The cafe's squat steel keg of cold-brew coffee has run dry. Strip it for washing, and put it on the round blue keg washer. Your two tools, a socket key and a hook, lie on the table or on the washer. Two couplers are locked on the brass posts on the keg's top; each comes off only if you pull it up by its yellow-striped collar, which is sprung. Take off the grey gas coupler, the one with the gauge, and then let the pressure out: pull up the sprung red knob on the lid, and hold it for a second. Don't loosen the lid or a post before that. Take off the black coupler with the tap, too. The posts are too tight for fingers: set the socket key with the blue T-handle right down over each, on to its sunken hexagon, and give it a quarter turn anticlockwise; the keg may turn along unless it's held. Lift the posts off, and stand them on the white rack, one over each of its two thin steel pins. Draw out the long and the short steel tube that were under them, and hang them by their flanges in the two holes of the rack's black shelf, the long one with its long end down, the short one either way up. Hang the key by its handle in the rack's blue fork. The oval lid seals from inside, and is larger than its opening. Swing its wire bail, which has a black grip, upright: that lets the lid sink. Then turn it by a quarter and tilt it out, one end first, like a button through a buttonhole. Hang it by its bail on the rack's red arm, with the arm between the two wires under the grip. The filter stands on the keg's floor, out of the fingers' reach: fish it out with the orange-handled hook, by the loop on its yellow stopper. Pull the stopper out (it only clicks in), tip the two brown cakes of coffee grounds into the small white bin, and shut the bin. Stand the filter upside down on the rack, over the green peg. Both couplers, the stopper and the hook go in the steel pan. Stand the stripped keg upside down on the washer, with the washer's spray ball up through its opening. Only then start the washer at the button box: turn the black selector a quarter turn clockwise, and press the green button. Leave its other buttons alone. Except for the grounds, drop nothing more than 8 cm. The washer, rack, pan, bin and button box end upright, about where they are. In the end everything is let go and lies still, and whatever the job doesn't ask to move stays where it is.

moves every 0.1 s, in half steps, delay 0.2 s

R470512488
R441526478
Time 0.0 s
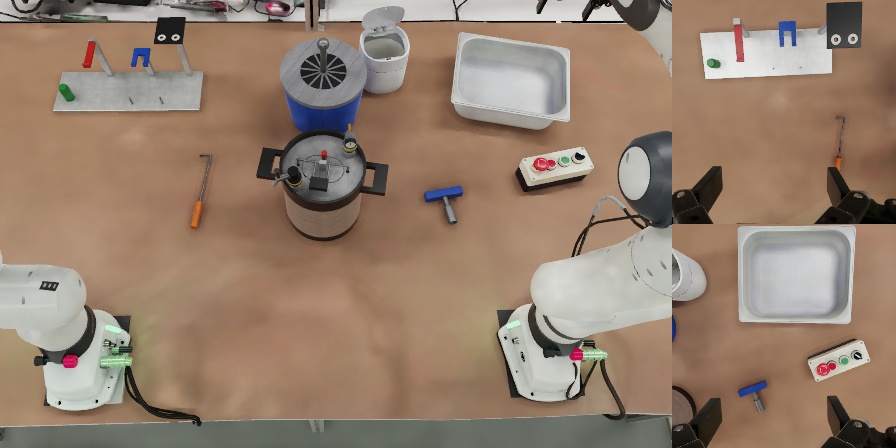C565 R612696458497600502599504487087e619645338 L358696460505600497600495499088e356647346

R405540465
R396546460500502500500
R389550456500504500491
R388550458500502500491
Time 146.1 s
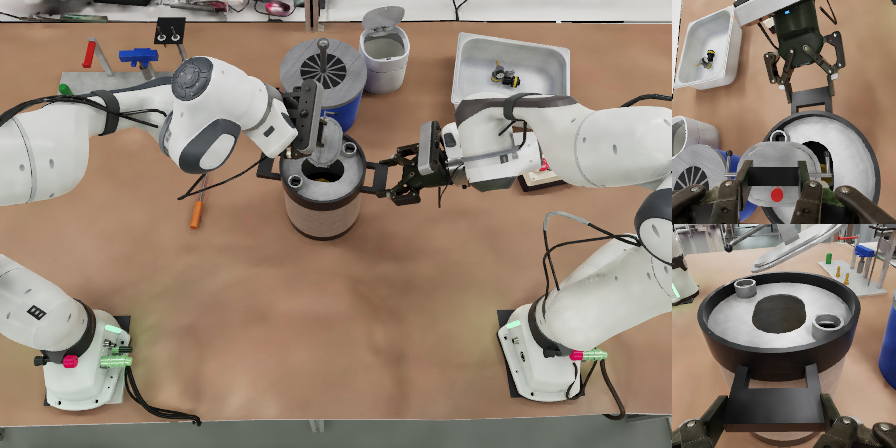C565 R523766404416553511513501599077e617644330 L493724406550582529487540409041e367643319

L502504501
hold
hold
hold
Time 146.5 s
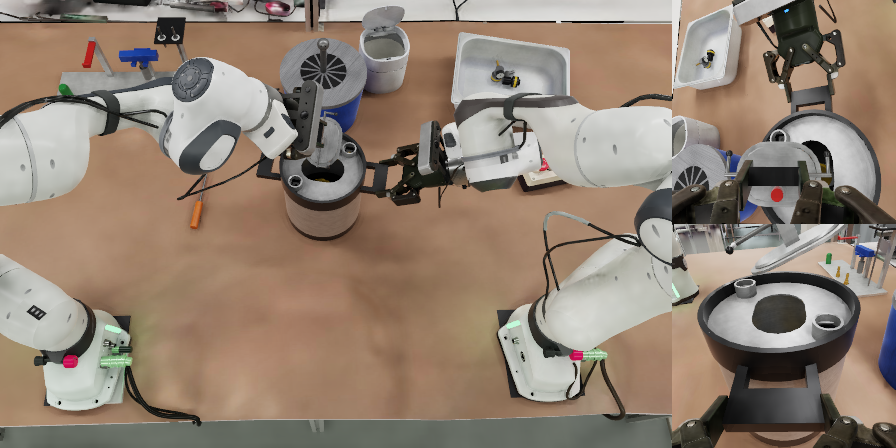C565 R523766404416553511513501599077e617644330 L493725406550582529487540409041e367643319

hold
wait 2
R500504500501500498514 L465502506497490498490
R500504500501500498510 L431502512495482497490
R500476500501500498510 L390502516496472495490
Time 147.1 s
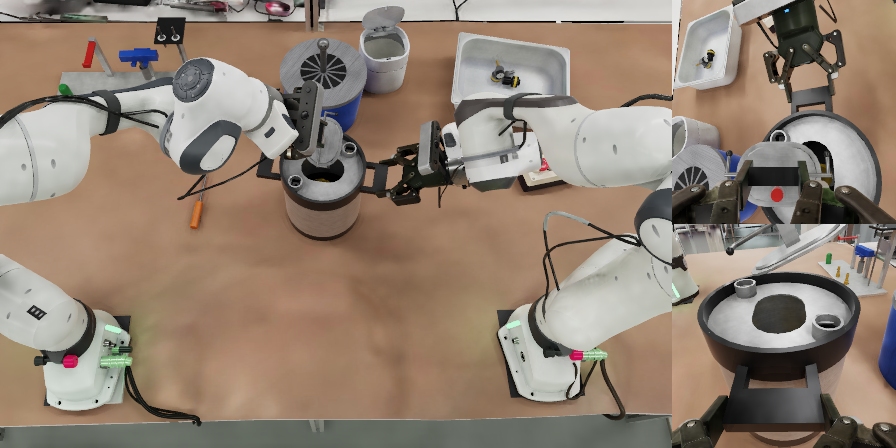C565 R523766404416553511513501599077e618644329 L492725407550582529490539409041e366644316

R500448500500500500506 L379502515494468494490
R500424500 L372504520494466494490
R502428497497500496500 L372504525492466493490
R493420496492494489500 L373502527492464493490
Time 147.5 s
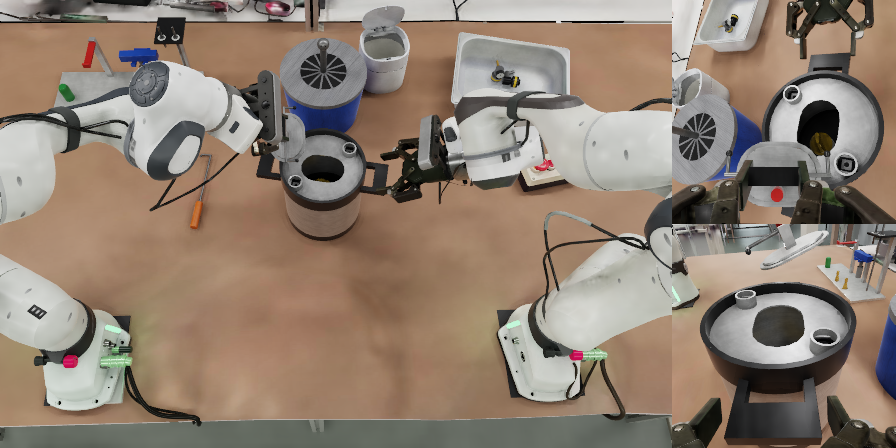C565 R523757405415552511513500599087e622644325 L467725411545581537513535407041e359645304

R482402499488488484500 L374500528492464493490
R475388504485486478500 L376498534492464493490
R473394503483486472500 L378498535492466493490
R462434506485490457500 L377498539492466493490
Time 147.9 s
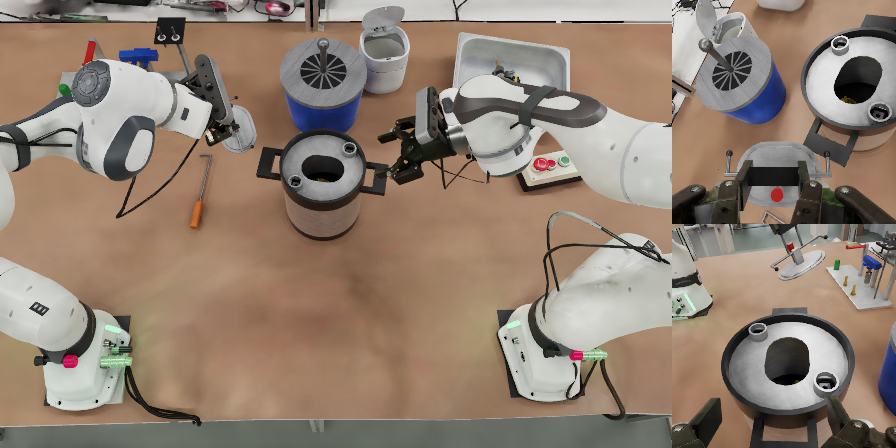C565 R519738404420561501506506600087e627644318 L440725418538582544540528413041e353648293

R451472509488492443500 L378498542492464493490
R448530512497502443500 L382500547492464493490
R454554518507510451500 L385502550494464494490
R474572510514510467500 L387506554494466494490
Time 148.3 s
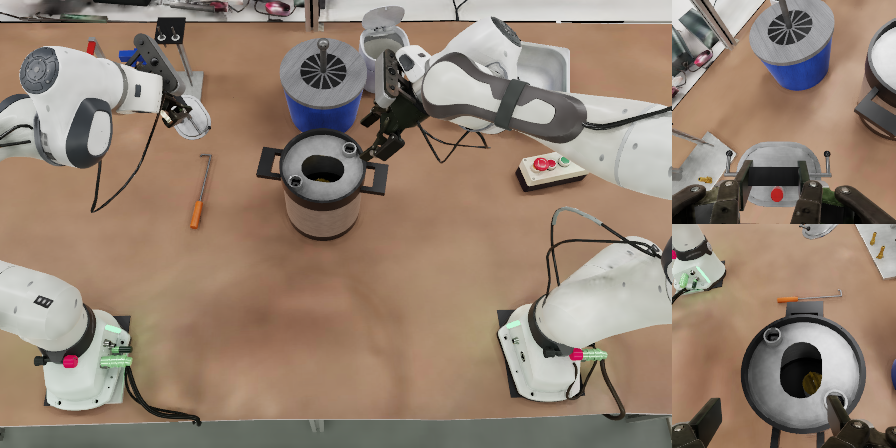C565 R508731405446584492505513599087e620644321 L414725428529582549564521426041e354650287

R477568508514510476500 L387510558492466493490
R490554510511508485500 L391514563491464492490
R492540509510506487500 L392516566492464493490
R496514507506504494500 L398528567494466494490
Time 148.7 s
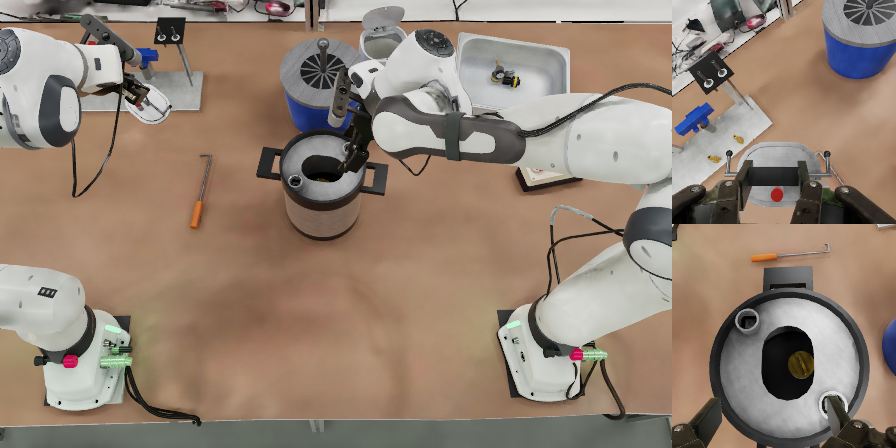C565 R503746406464593501513504599087e611644329 L389727440520584551582514445041e358648292

R502500505 L400540568492466493490
R503492504 L409558568491468495490
R502494501 L415562570493472496490
R503496499 L422574566496474495490
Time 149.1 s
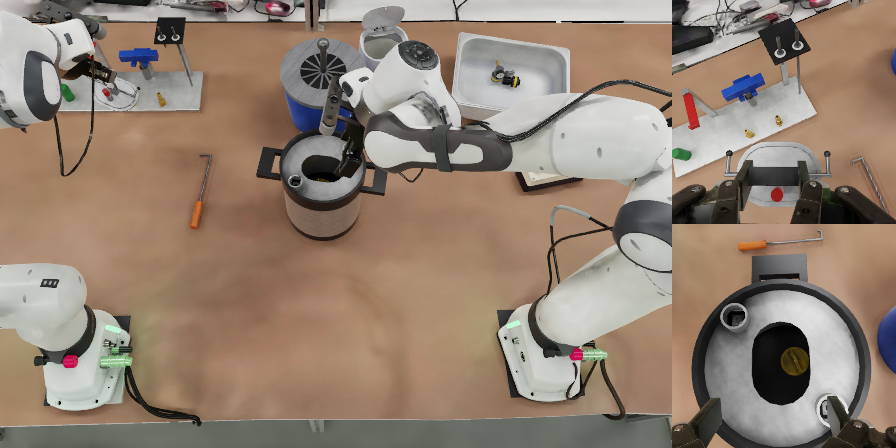C565 R502749407466594504514501599087e609645331 L367736454511586549594507468041e360644309

R503494502 L424580565496474495490
R503496502 L428580563496474495490
L433576563496476495490
L442566555497480498490
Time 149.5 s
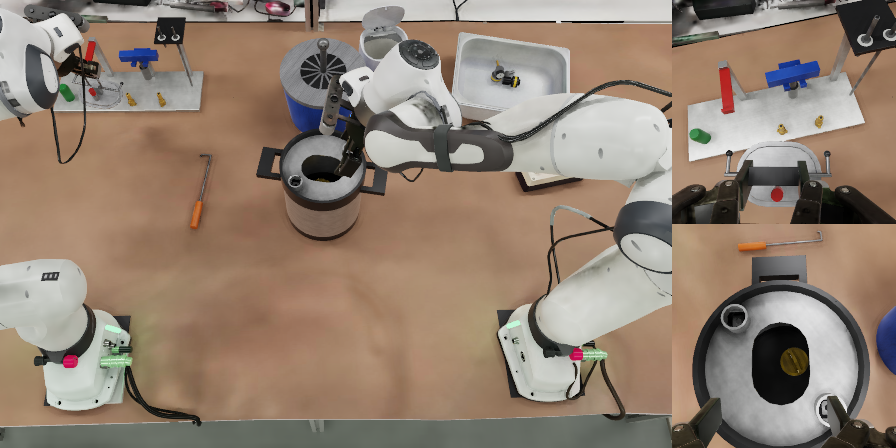C565 R503748407466594504514501599087e609645331 L350753467504588547599502487041e357644331

L449558547497482498490
L460542535497484498490
L469532526498488499490
L486514513
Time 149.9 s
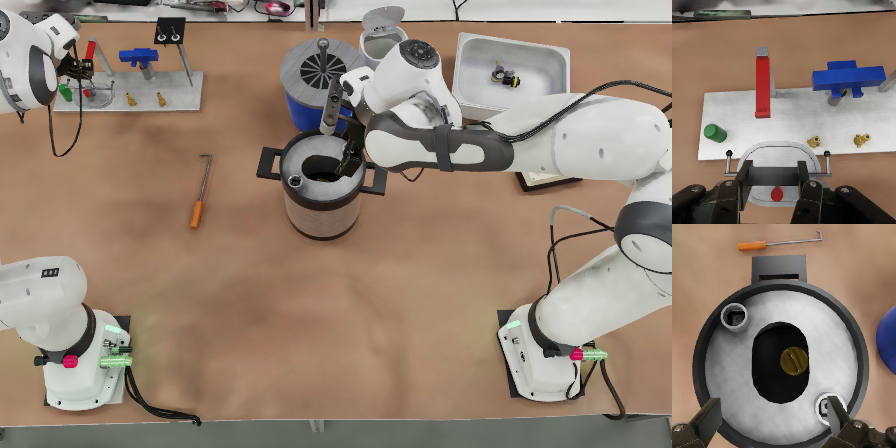C565 R503748407466594504514501599087e609645331 L339766477500589545600500501041e352648347

L498502503
L503496499
hold
hold
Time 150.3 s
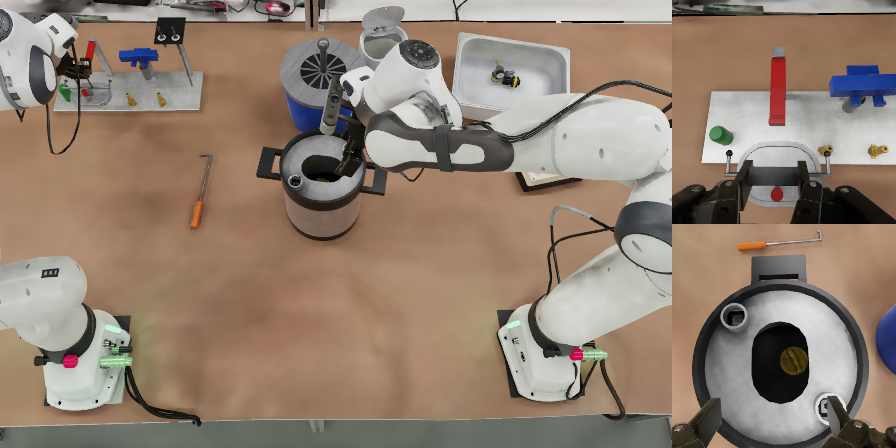C565 R503748407466594504514501599087e609645331 L338768479498589545600500504041e351650351

hold
L498502515
L499506531
L497508546
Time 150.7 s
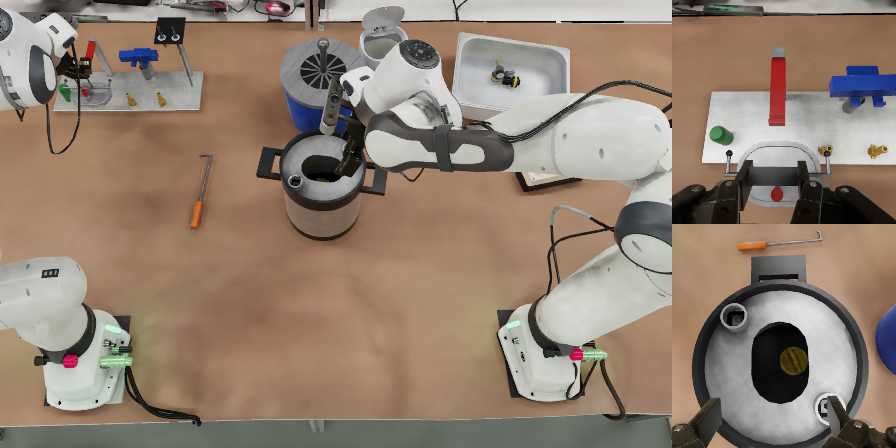C565 R503748407466594504514501599087e609645331 L338768479498589545600500504041e351650353

L498508549
L496502548
L497500551
L498502549
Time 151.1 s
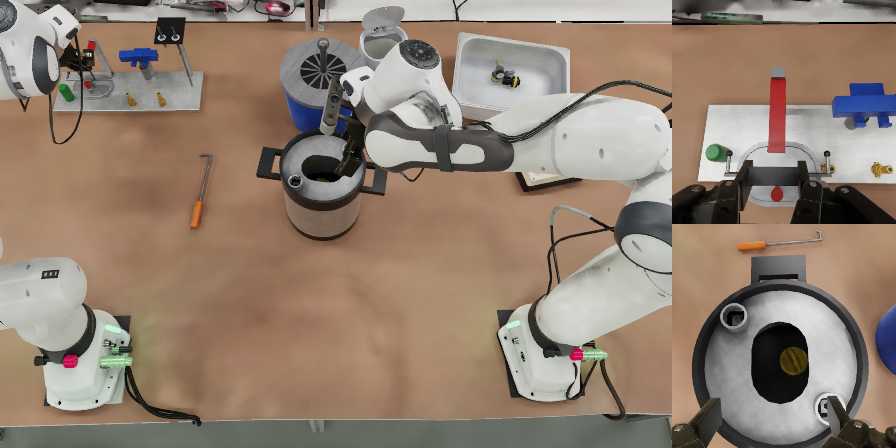C565 R503748407466594504514501599087e609645331 L337769489498589545600500504041e350654359

L499504547
L498510529
L498516512
L499520502
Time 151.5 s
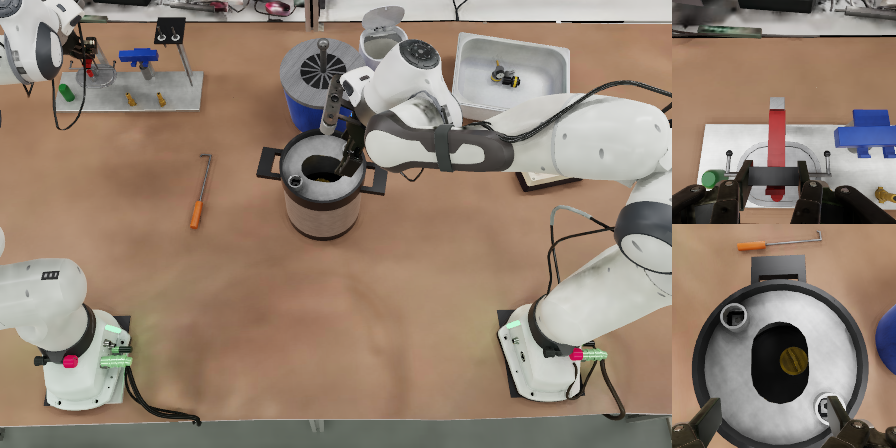C565 R503748407466594504514501599087e609645331 L337770498499589545600500504041e349657365

L501520503
L499512502
L499504502
L498502499500500500515
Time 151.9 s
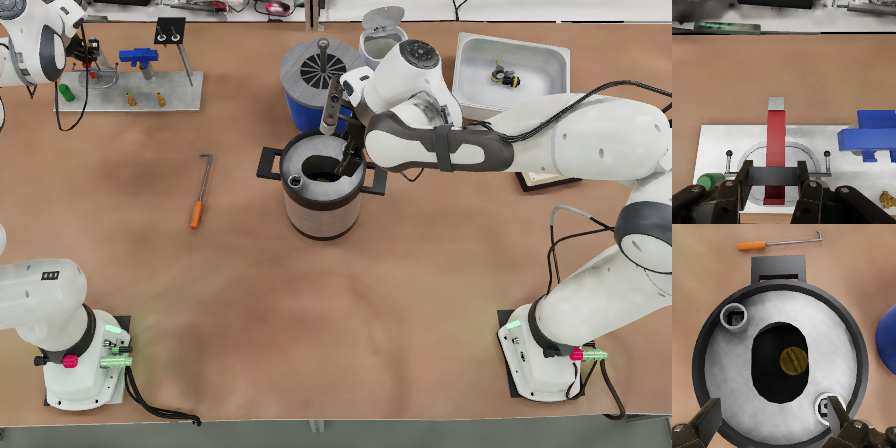C565 R503748407466594504514501599087e609645331 L337773498498589545600500504041e349659367

L498502499500500500515
L498502499500500500515
L500502500500500500509
hold
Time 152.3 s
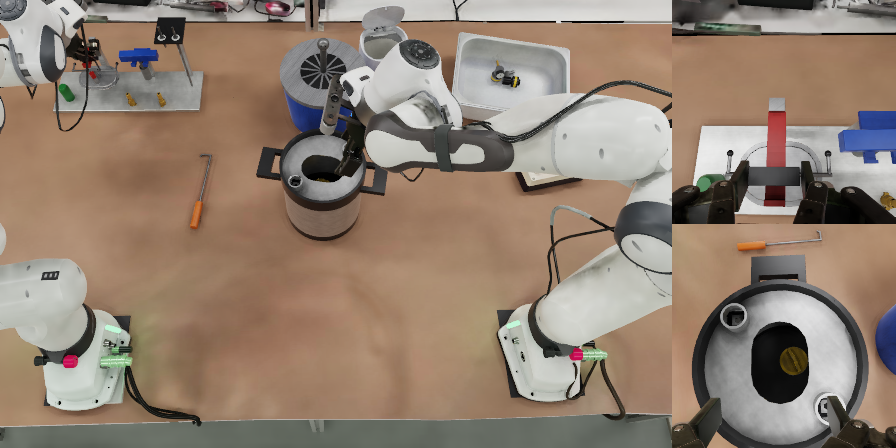C565 R503748407466594504514501599087e609645331 L337773498498589545600500504056e349659367

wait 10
R505498498484508500500 L500472484
R512496500468518500500 L500444470
R514490503452522500500 L524436449
R511490504445526499500 L548454440
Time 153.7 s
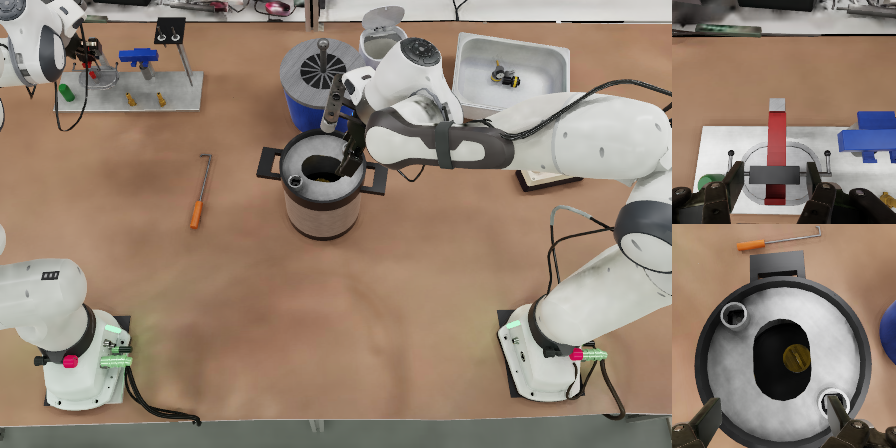C565 R505748406466594496522512597087e608645333 L337768496498589546600500504056e350657363

R511490501443526500500 L584506439501504498500
R512488502444526501500 L599536441504504500500
R513486501444526501500 L603550434504504500495
R513486501444528501500 L597542426504502500495
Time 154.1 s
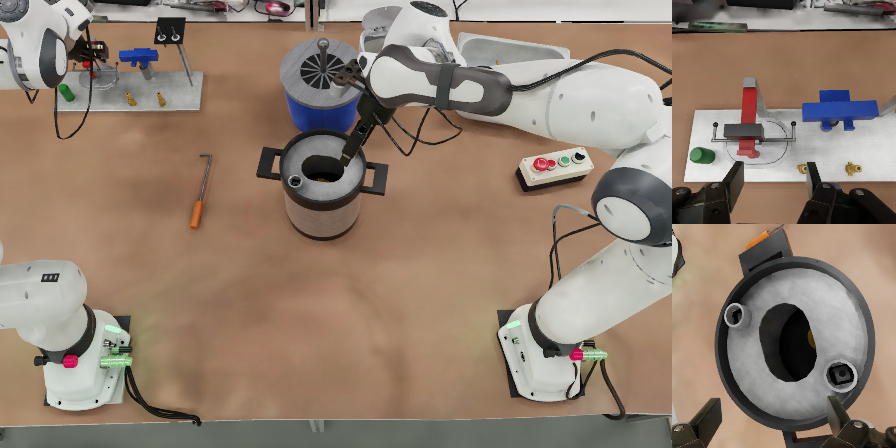C565 R508746407463586466541548578087e606647343 L352766484500589546600499501056e354650353

R512486502444528501500 L582532415504502500489
R512488502444526501500 L579534407503502502493
R511486504444526501500 L569532410502502501493
R504490505469514501500 L540516445
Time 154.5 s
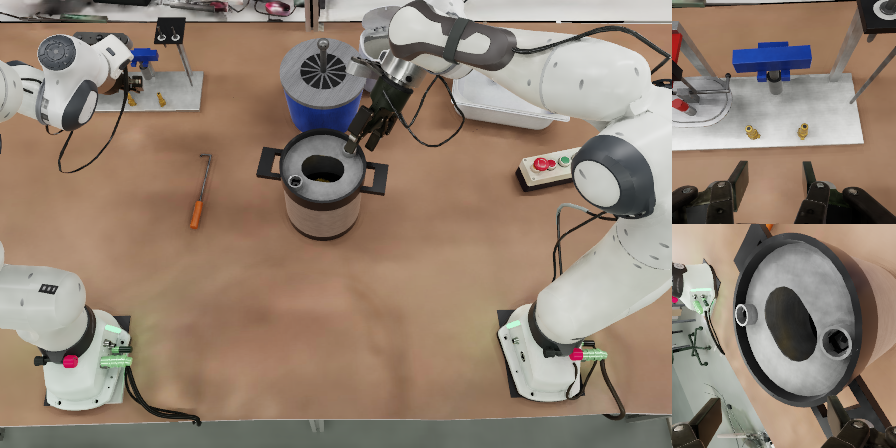C565 R512744407453568443555573541087e604650353 L373775466501588548600499499044e358648349

R507488504469516501500 L533512450
R497486496479512500500 L522510460
R510492503468516505500 L542518434503502499500
R505496503477512501500 L524510454
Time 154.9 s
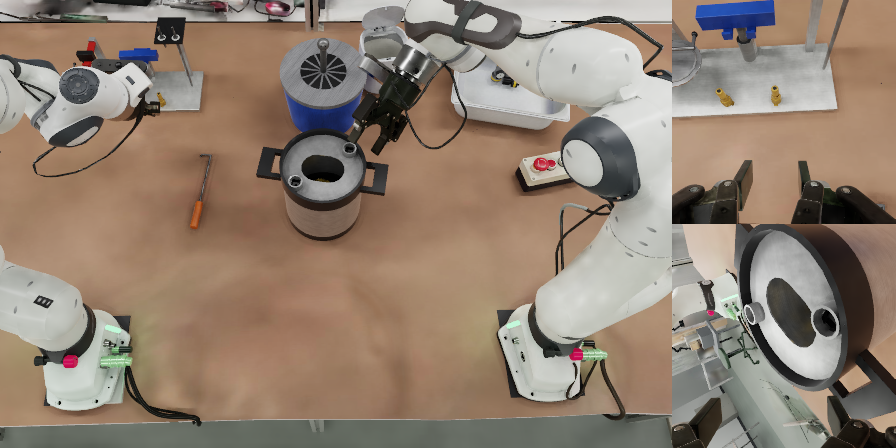C565 R514742407446553435558580516087e604653359 L382779454501588548600500498042e359647345

R508492502466516504500 L537518426
R502490501477512501500 L527510451
R510490503466516504500 L536514431503500502500
R510488506454524500500 L543520414
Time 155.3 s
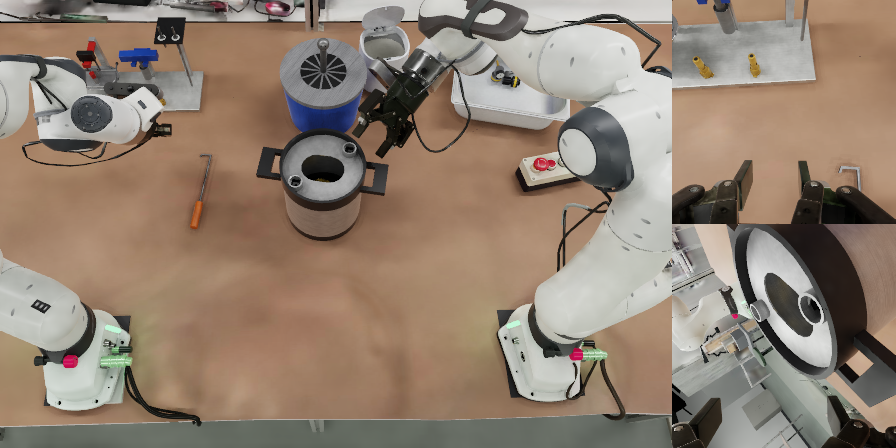C565 R516741407438538431559581492087e605655363 L390783441503587549600499497042e359646341

R517486507445530504500 L558530376503502502500
R518488508446530502500 L557520385505502503500
R513484505446530502500 L546518393
R510484506446530502500 L540520392504500500500
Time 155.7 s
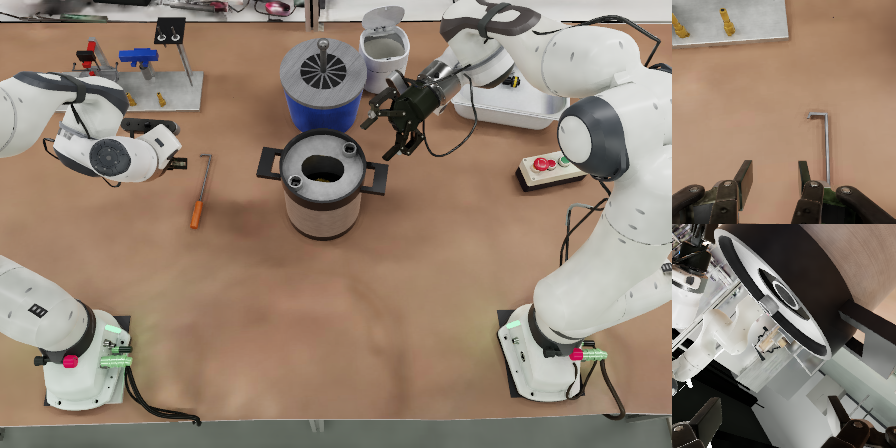C565 R520740408425514435554569452087e608656367 L401788420503586550600500494042e360644334

R515486506446530502500 L537518406
R517484507446530502500 L532512422
R517484507446530502500 L523510446
R517484507449530501500 L517508457
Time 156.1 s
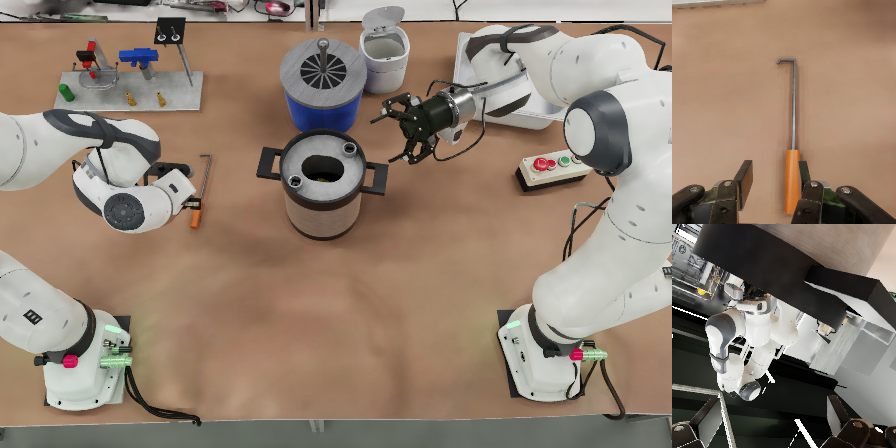C565 R523737409413491452540541418087e611656367 L409792399504586552600499494042e360643327

R514486508456526501500 L509502480
R510486506461522501500 L500498496
R506488506469518501500 L496496507
R506492506477514501500 L498498503
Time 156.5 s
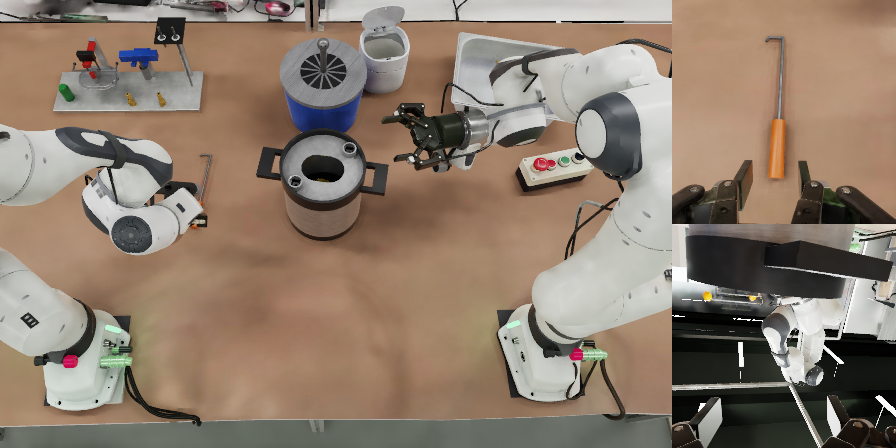C565 R526735410406478475523509403087e613654363 L411793393503585552600500494042e360643325

R503494506488508500500
R500496504
R498498503
R498498503
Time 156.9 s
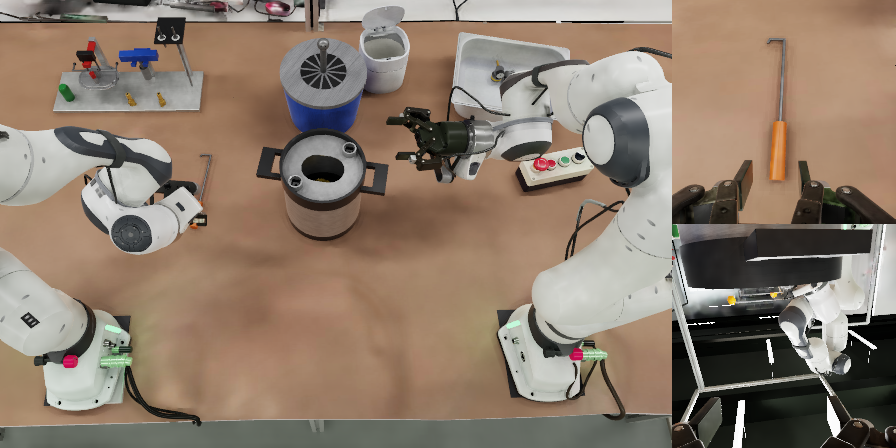C565 R527734411404476483517499402087e614652360 L411793393503585552600500494042e360643325

R500498504
R500498504
hold
hold
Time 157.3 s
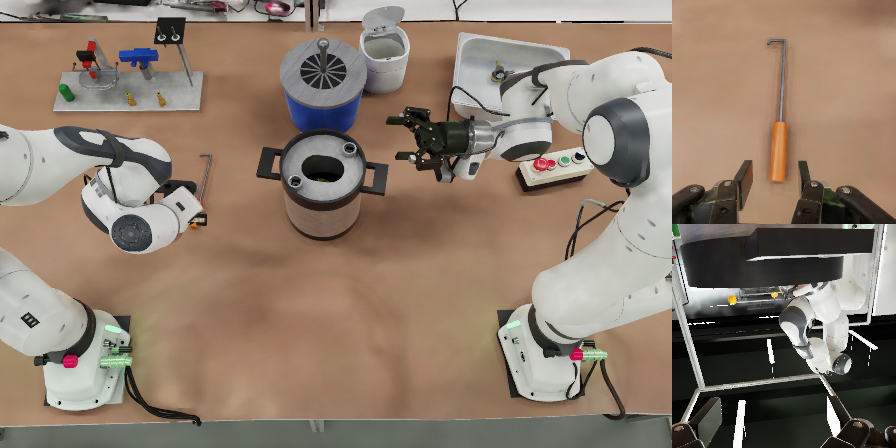C565 R527734411404476484517499401087e614652360 L411793394503585552600500494042e361643326

hold
L500518504500504500500
L498536508
L500548512500504500500
L507546513
L507540513
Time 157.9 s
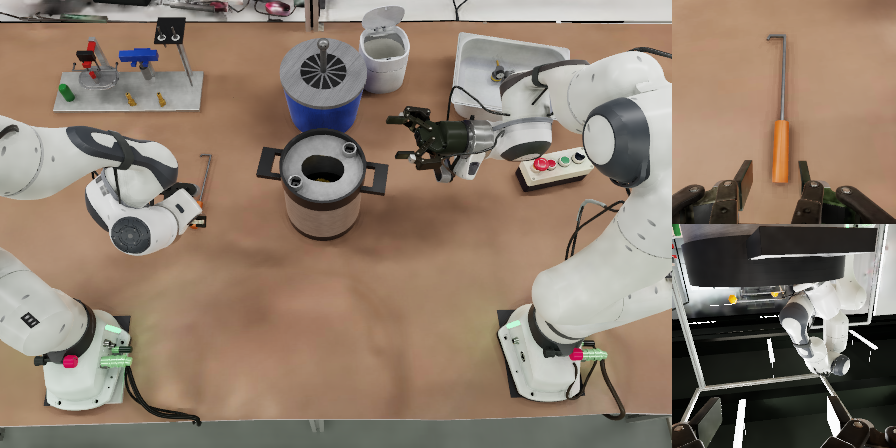C565 R527734411404476484517499401087e614652360 L410799395504585552600501492042e365644331

L502544513
L503540511
L506534510
L504516505
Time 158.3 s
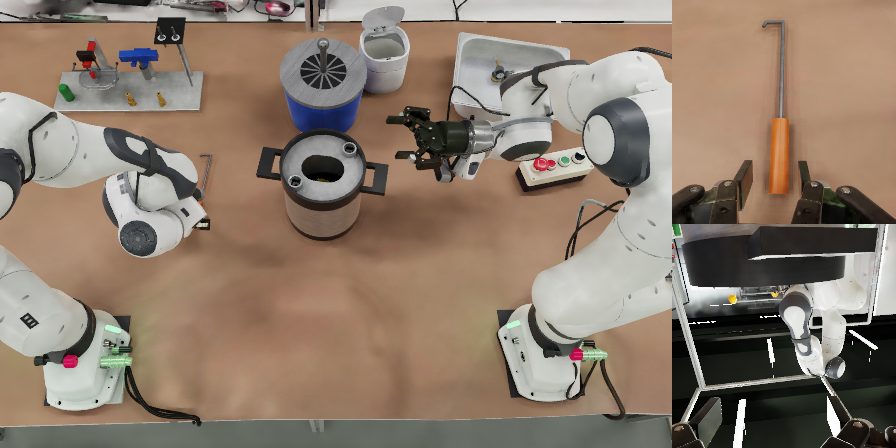C565 R527734411404476484517499401087e614652360 L410807397504585552600501492042e372647341

L503504502
L501498498501500498460
L501500498498500499460
L500502496498500499461
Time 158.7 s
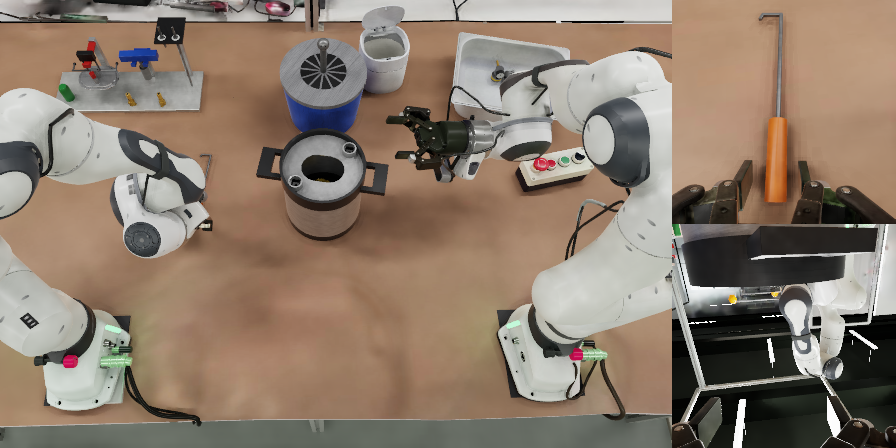C565 R527734411404476484517499401087e614652360 L411809398504585553600500492039e375649344

L501502498500500500471
L503500499500500500481
L500500500500500500483
L500500500500500500483
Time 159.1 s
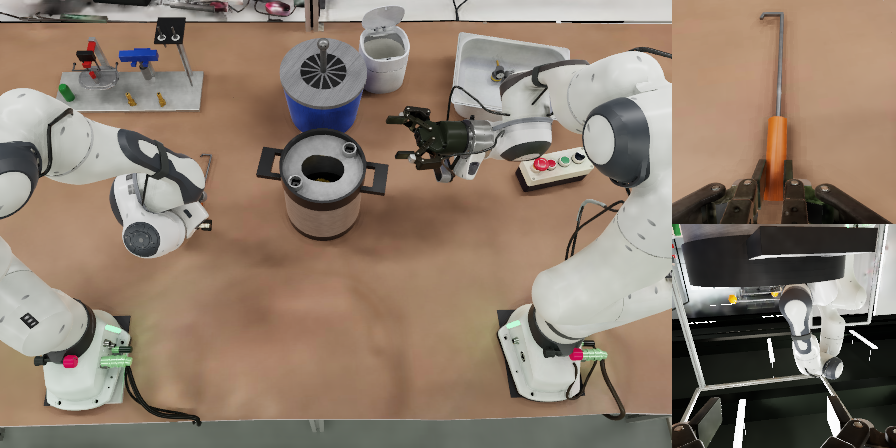C565 R527734411404476484517499401087e614652360 L411809398504585552600500491018e375649344

L500500500500500500483
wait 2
L500472500
L500444500
L497422501
L494424499
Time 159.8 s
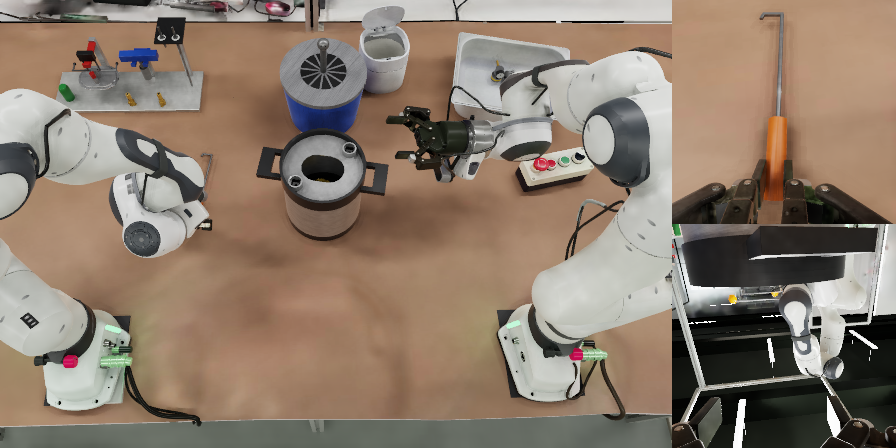C565 R527734411404476484517499401087e614652360 L412804398505585552600500491018e371647340

L497432498
L501430498
L506422501497498498490
L511416501494496494490
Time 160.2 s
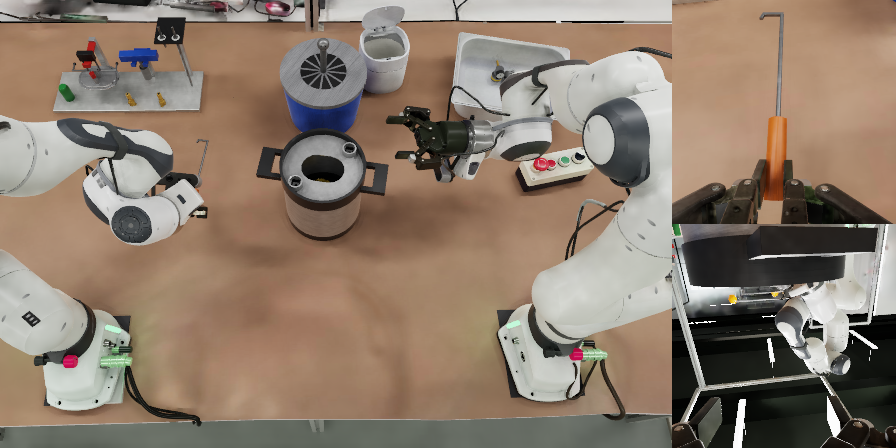C565 R527734411404476484517499401087e614652360 L412789399505585553600500491018e358644323

L526398507491494492490
L536384506487492490490
L546370507485490489490e390530468
L551360508484490487490e406528489
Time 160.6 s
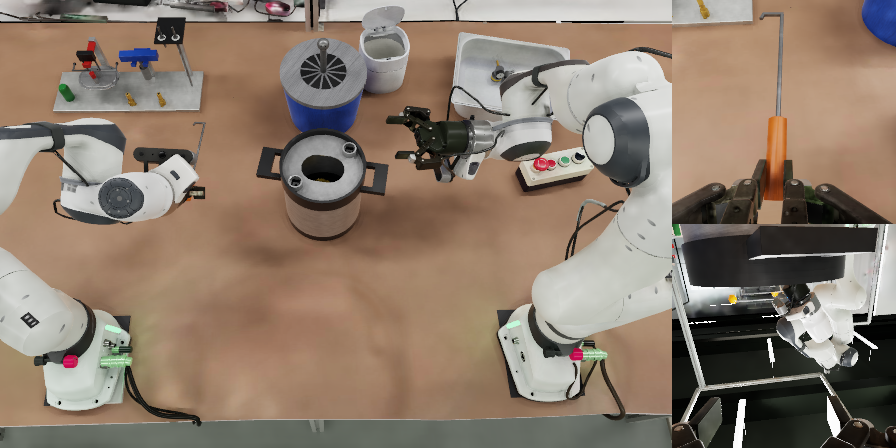C565 R527734411404476484517499401087e614652360 L416770401507587549600494496018e343646308

L545366509484490487490
L544380511486490488490
L548378513485492489490
L546374512485492489490
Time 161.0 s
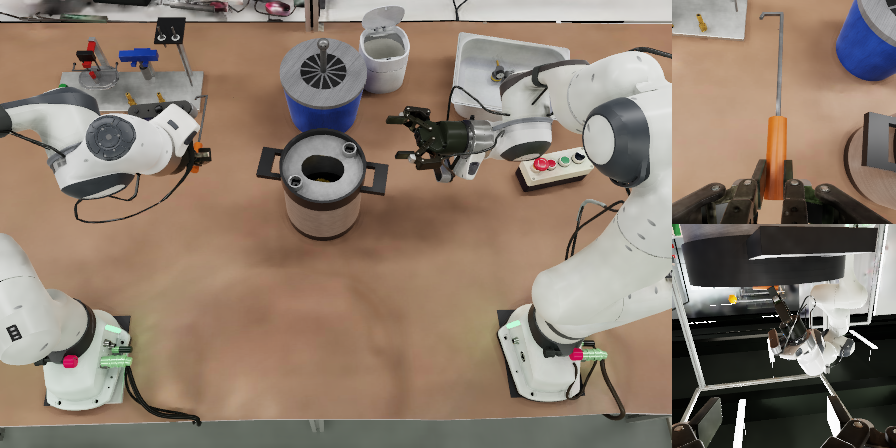C565 R527734411404476484517499401087e614652360 L427741403513590542598483506018e329650305

L545376514486490488490
L545378514486490488490
L555382512485490489490
L563384515484490488490e556478527
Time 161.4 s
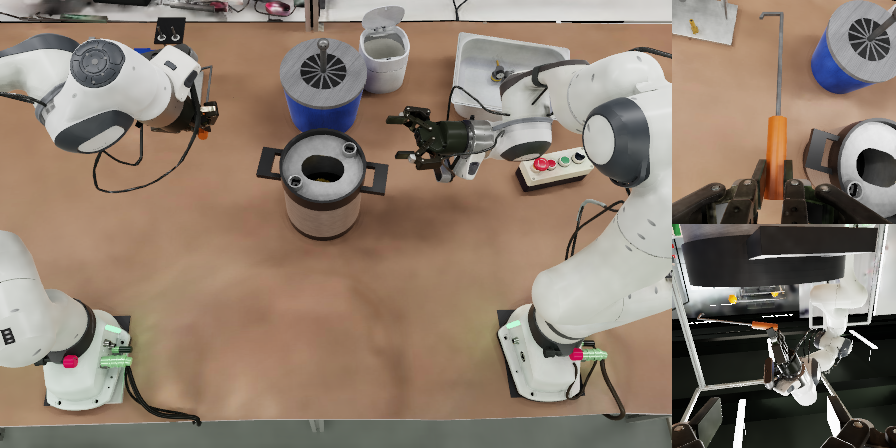C565 R527734411404476484517499401087e614652360 L436714406519592535596475515018e331648310

L580408517474482476490e567478533
L588430515465472464490
L597454515461468460490
L606460511463470459490
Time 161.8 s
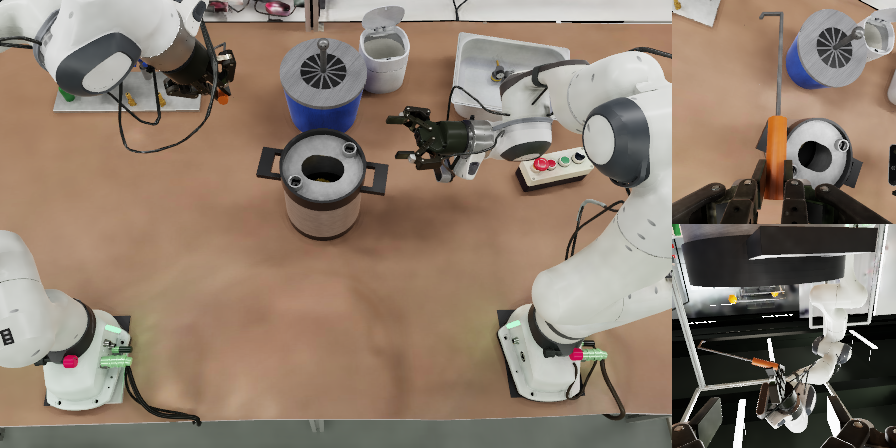C565 R527734411404476484517499401087e614652360 L452694409531592522586463534018e341645316

L600484501463470459490
L581502495463470459490
L565520486462470458490
L564528481464468457490
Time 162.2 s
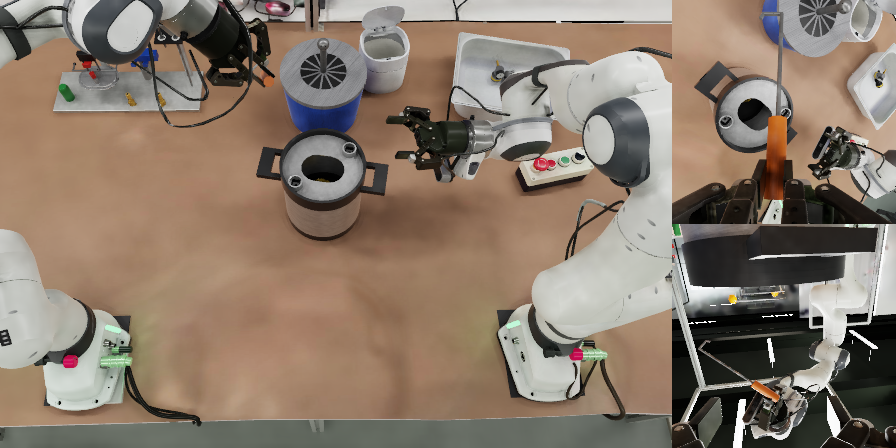C565 R527734411404476484517499401087e614652360 L472690410554584507561454564018e349643322

L558544470463468459490
L548552463465468460490
L534550464470474463490
L527546467475478467490
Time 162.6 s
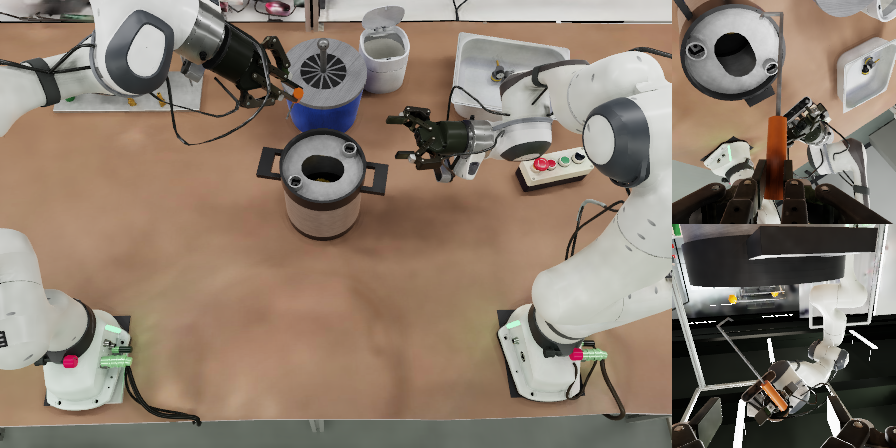C565 R527734411404476484517499401087e614652360 L484698405576565503529462588018e348644324

L521534475480484475490
L516524484486486481490e505500503
L508506493494492490490e504500497
L504502497
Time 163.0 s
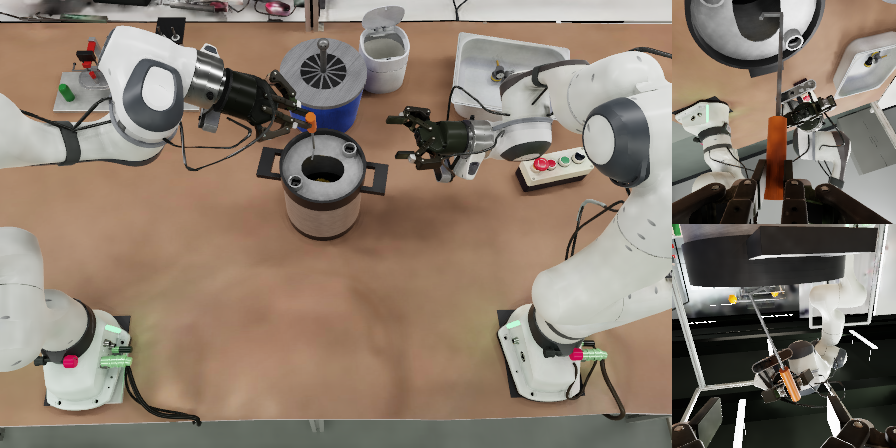C565 R527734411404476484517499401087e614652360 L489706399586551505510473596018e347644325

hold
hold
hold
hold
